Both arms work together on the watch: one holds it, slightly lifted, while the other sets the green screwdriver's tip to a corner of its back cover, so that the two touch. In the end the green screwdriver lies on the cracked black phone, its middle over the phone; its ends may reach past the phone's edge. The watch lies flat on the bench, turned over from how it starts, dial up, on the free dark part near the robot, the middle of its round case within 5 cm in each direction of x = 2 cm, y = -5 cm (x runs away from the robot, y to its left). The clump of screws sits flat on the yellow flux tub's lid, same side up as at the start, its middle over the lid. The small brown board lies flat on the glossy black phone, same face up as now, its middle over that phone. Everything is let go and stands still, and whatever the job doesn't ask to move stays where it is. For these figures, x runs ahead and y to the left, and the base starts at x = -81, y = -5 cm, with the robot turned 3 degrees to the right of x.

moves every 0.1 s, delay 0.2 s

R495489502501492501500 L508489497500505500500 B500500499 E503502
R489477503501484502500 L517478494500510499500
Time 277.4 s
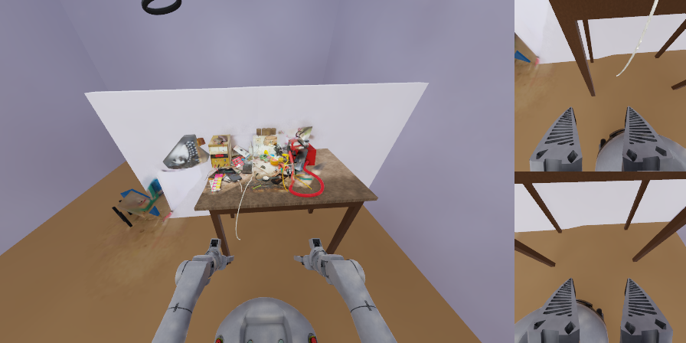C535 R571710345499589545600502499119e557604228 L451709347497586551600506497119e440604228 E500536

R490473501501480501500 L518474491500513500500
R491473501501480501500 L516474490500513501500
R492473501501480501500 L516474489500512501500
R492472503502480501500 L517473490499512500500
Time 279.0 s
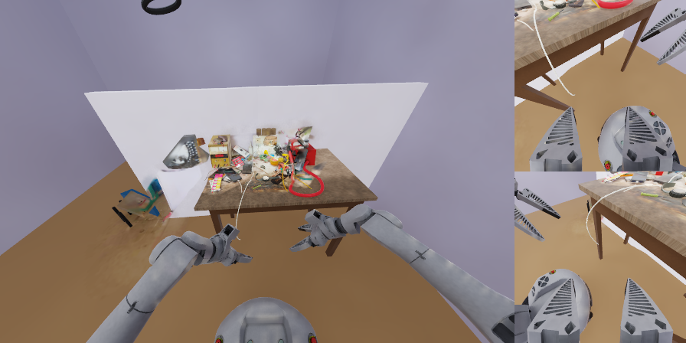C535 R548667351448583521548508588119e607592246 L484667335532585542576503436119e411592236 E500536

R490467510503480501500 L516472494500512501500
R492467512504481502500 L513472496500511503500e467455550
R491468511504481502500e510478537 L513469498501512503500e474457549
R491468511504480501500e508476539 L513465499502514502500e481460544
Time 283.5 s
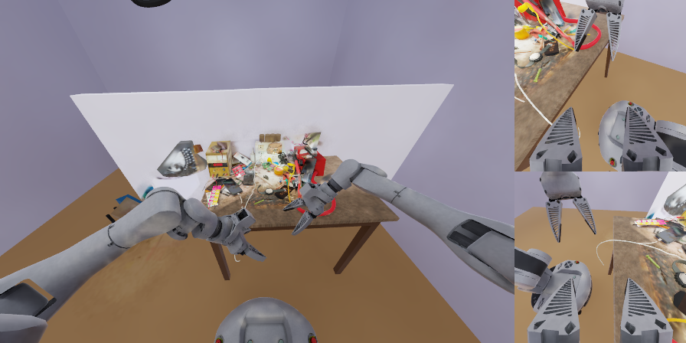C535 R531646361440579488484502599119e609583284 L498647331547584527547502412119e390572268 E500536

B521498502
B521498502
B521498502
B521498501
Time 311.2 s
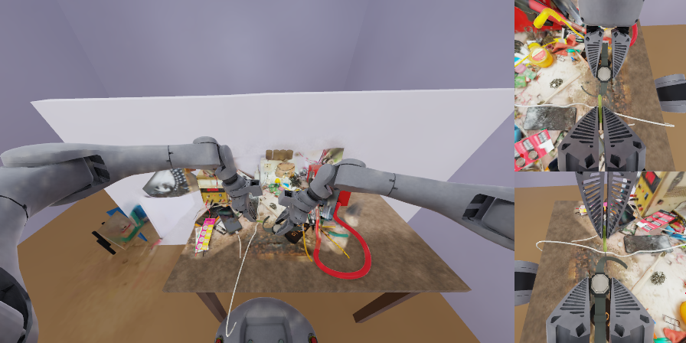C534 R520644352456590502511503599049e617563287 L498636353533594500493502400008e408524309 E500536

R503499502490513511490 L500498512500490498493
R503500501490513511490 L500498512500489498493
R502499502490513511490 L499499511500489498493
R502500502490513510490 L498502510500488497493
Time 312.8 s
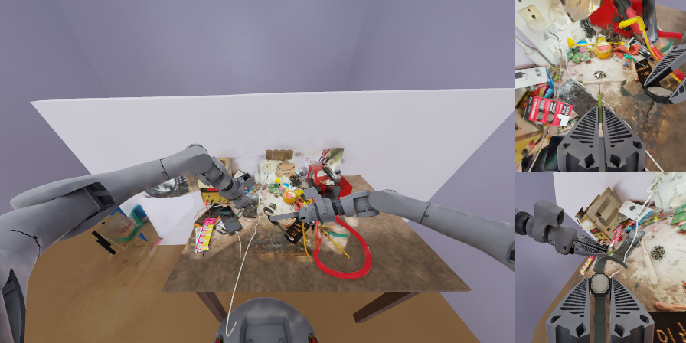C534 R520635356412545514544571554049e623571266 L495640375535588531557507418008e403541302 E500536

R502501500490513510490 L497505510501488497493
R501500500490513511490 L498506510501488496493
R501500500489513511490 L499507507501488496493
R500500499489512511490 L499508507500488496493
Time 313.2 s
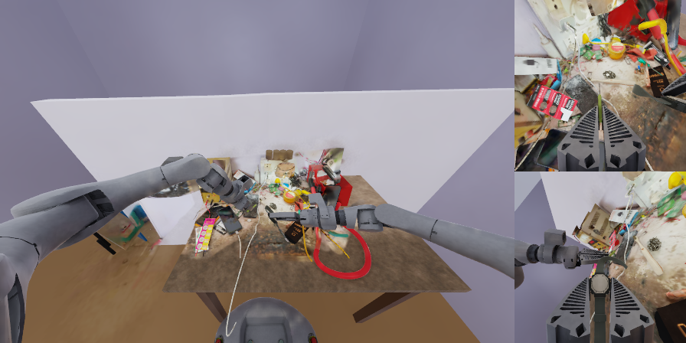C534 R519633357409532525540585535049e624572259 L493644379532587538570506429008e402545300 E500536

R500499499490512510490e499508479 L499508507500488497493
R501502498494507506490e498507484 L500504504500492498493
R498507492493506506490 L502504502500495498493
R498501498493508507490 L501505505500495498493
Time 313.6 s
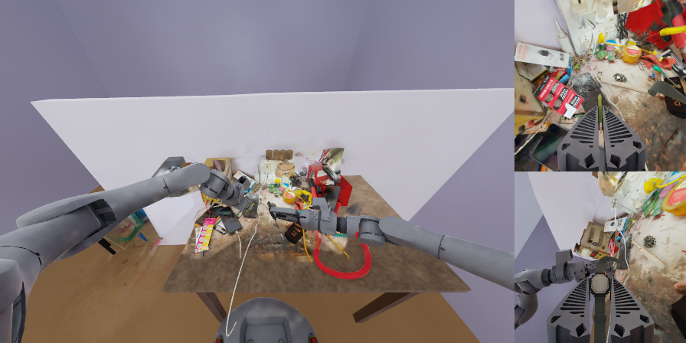C534 R520631358410522537531593518049e625573253 L491647382528585544581504442008e402550299 E500536

R499501499493508506490 L502505504500495498493
R500501498494507506490 L502504503500497498493
R500500499494507506490 L502505503
R500500499494507506490e496507486 L501505504500498499493
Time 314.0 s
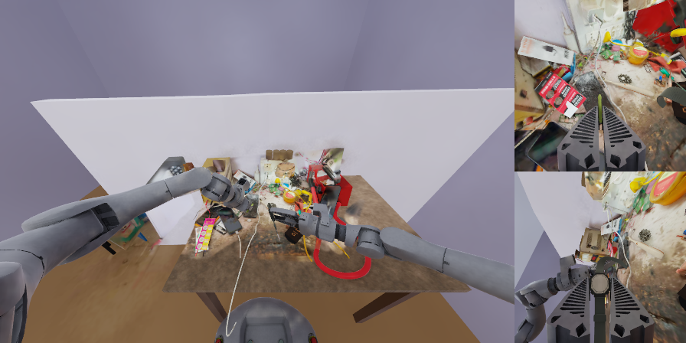C534 R519631357412517545523597507049e624575248 L490650384526585547585503447008e403552298 E500536

R500501499495506505490e495507487 L501504503
R497505494495505505490 L501505502
R498502497496504504490 L501504502
R499501499496504504490 L502504501
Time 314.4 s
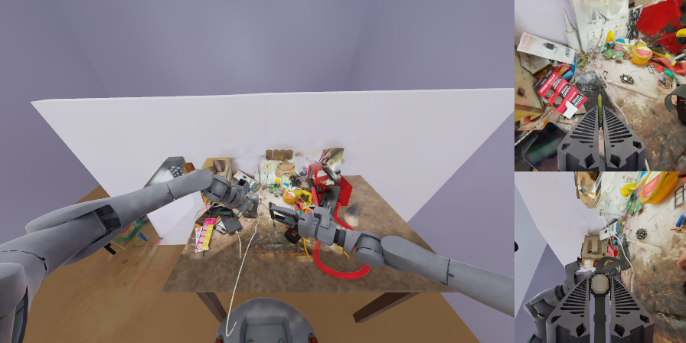C534 R519630357415513552515599498049e624576244 L490652386526584547586503449008e404553298 E500536

R499501500496504504490 L502503501
R499501499497504503490 L502503501
R499500499497503502490 L502503501
R499501498497502502490 L502502501
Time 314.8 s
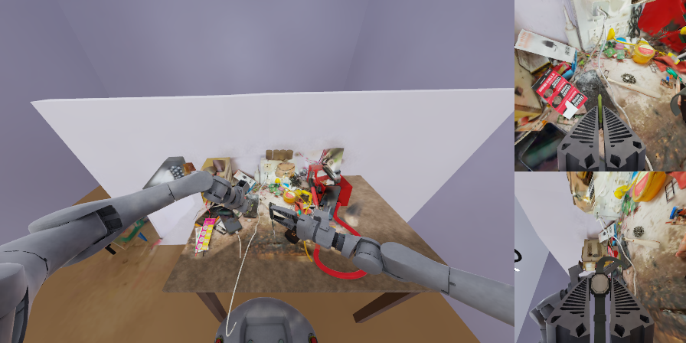C534 R518630357418511556509599493049e623577241 L490653386525584547586503449008e404554299 E500536

R500501499498502502490e496505493 L502501501
R500501500498502502490e496506492 L502501501
R498504496497502502490 L502501501
R498503496497502502490 L502502501
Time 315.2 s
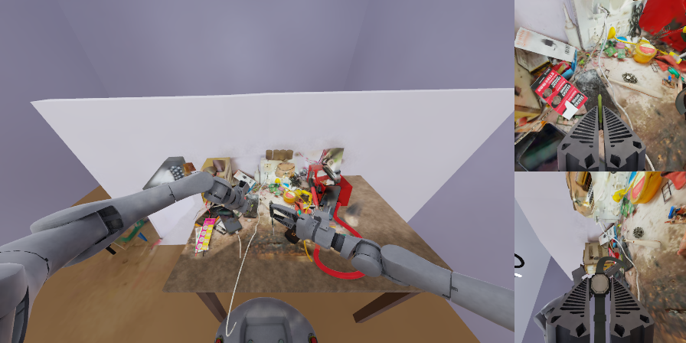C534 R518629358420510559505599490049e622578239 L490654387525584547586503449008e405554299 E500536

R499502498498502502490 L502502501
R499501499498502502490 L502502501
R499500499498502502490 L502501501
R499500499498502502490 L502501500
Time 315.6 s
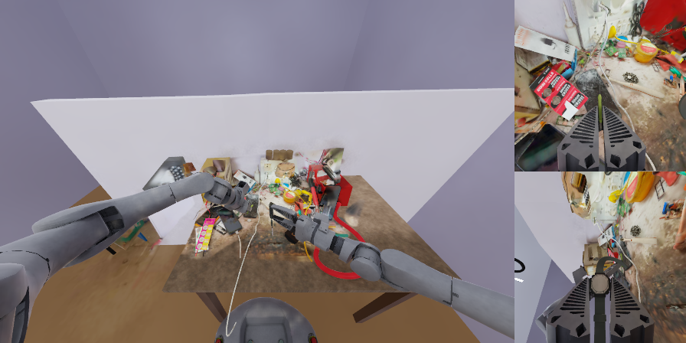C534 R518629357421510561502599487049e622579237 L489655387525584547586503449008e405555299 E500536

R499501499498502502490 L502501500
R499501499497502502490 L502502501
R499501500497502502490 L502502501
L502501501
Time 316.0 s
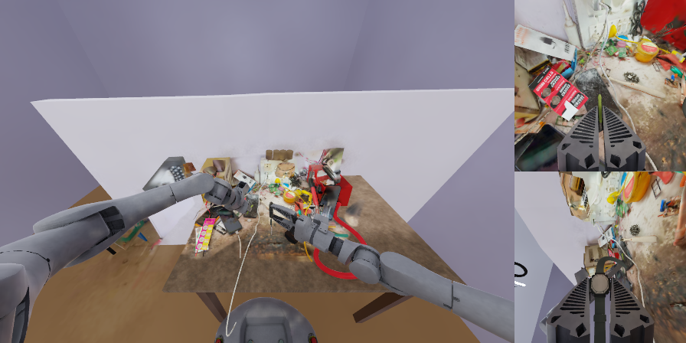C534 R518629357423509563499599485049e621579236 L489656387525584547586503449008e405555299 E500536

L502500500
R500502499 L502500500
R500502499 L502500499
L502499499
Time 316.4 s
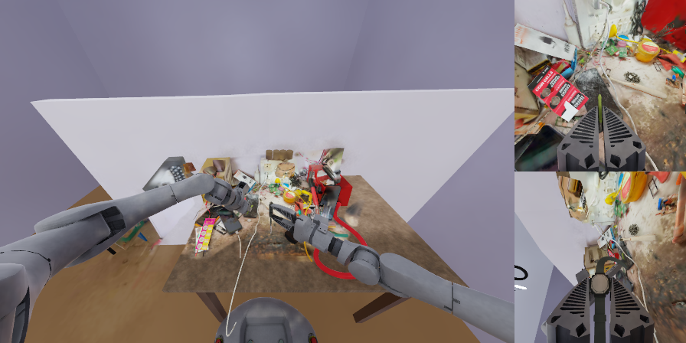C534 R518629357424509564497599483049e621579236 L489657388526584547586503449008e405555299 E500536

L502499499
L502500499
L502500499
L502499499
L502499499
L502500499
L502500499
L502499499
L502499499
L502500499
L502500499
L502499499
L502499499
L502500499
L502500499
L502499499
L502499499
L502500499
L502500499
L502499499
L502499499
L502499499500500499535
L502500499500500499535
L502499499500500499525
L502499499
L502499499
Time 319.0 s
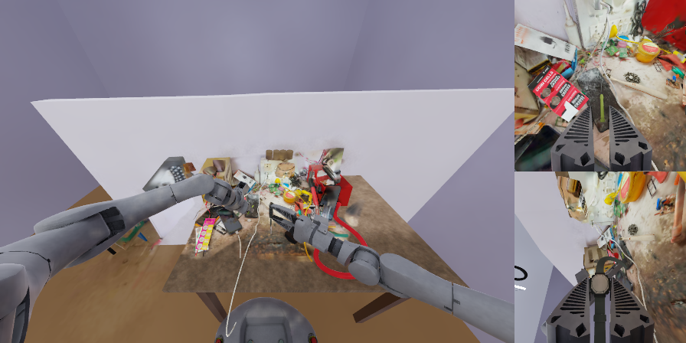C534 R518629357424509564497598483049e621579235 L489657388526584548586503449039e405555299 E500536

L502499499
L502499499
L502493499
L502486499
L504483492497498493500
L506483485494496486500
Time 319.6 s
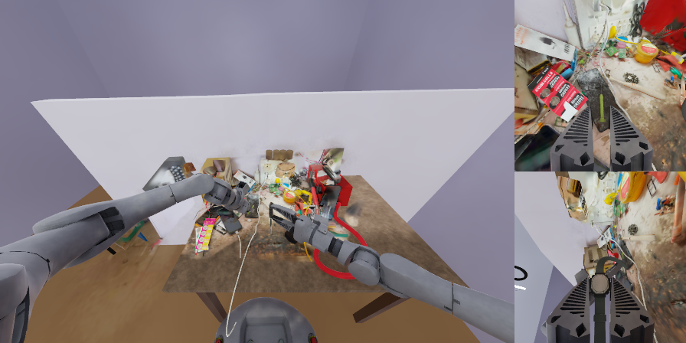C534 R518629357424509564497598483049e621579235 L490655388526584548586502449040e404555298 E500536

L505487481492495483500
L504488481492495483500
L505488481493494483500
L505488481493494483500
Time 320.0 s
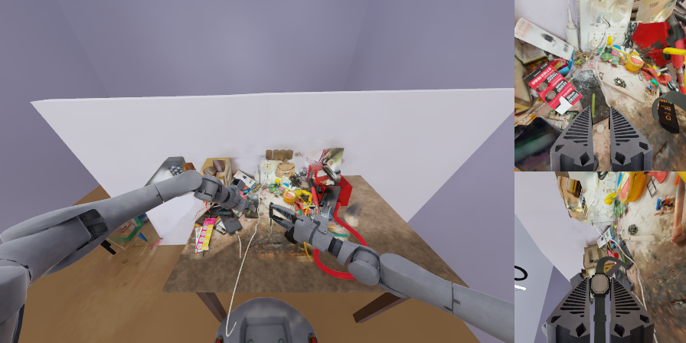C534 R518629357424509564497598483049e621579235 L492649382540581542587481454040e398553293 E500536

L505489480492495484500
L505489481492495484500
L506488482492494483500e488502479
L505488481492494483500e489502478
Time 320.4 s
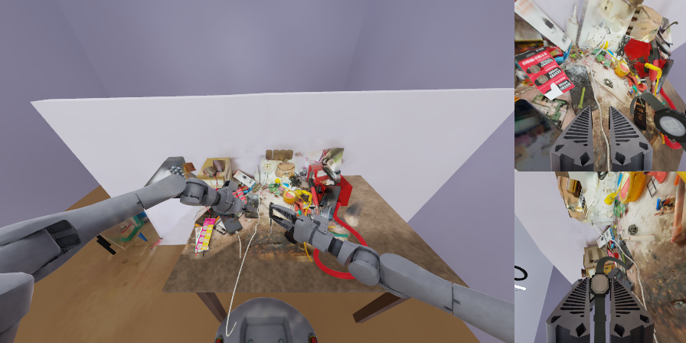C534 R518629357424509564497598483049e621579235 L495643375556574538582457463040e392551285 E500536

L506492478492495483500
L506490480492495483500
L505488481492494483500
L504488482492494483500
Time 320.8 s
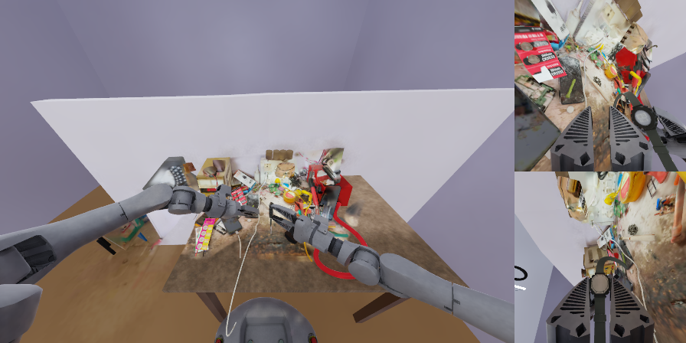C534 R518629357424509564497598483049e621579235 L497638367570562535571434474040e388551277 E500536

L505489481492494483500
L505488482492494483500
L505488482492494484500
L505488482492495484500e497508484
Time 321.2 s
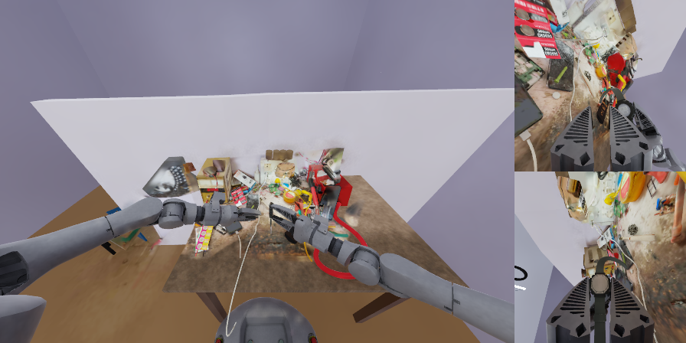C534 R518629357424509564497598483049e621579235 L500633360581547535554417487040e386551271 E500536

L506487482492495483500e499511484
L507493476491495482500
L507491478491495483500
L505489482492494483500
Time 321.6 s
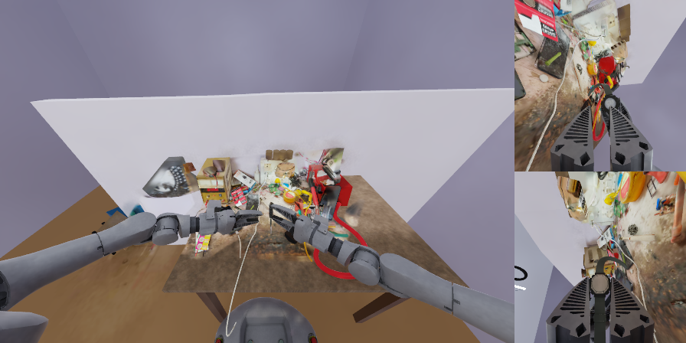C534 R518629357424509564497598483049e621579235 L502627353588530537533406499040e385554266 E500536

L507489483492494483500
L509491484492495484500
L510495492495497490500
L509499500498498497500e504514493
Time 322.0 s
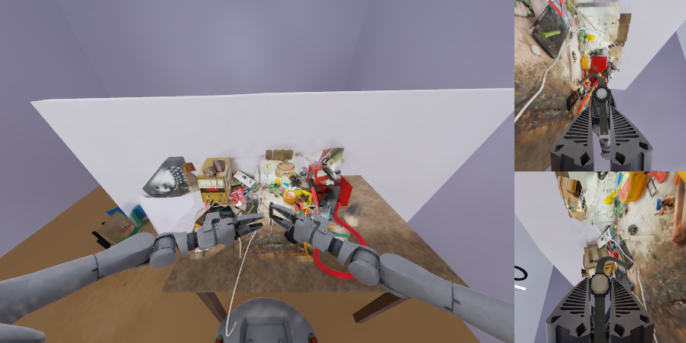C534 R518629357424509564497598483049e621579235 L504622346590513541509401511040e385558262 E500536

L507499505e503511495
L508502500
L507501501
L506501502
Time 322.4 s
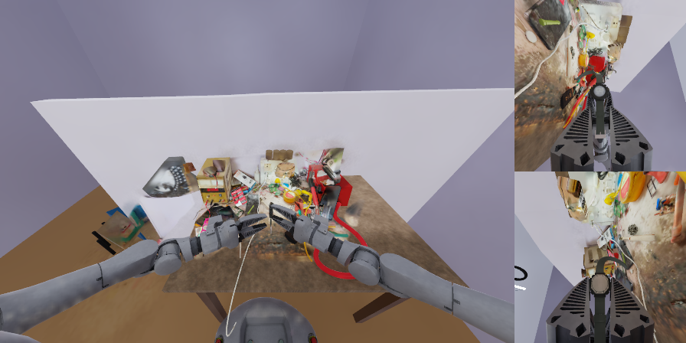C534 R518629357424509564497598483049e621579235 L507622346590509543503401514040e386562259 E500536

L505501502
L505501502
L504501503
L504501503
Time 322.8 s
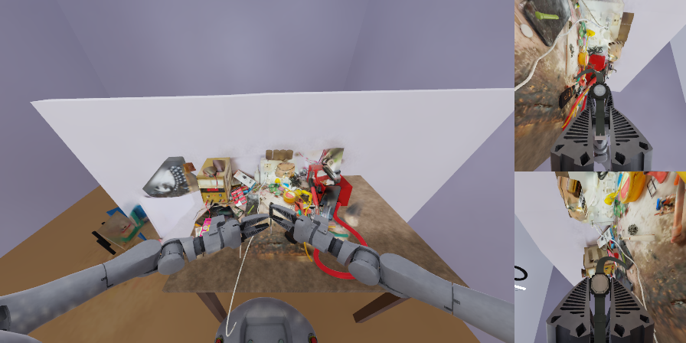C534 R518629357424509564497598483049e621579235 L509622346590509543503401514040e387563260 E500536

L503501503
L503501502
L502501502
L503501502
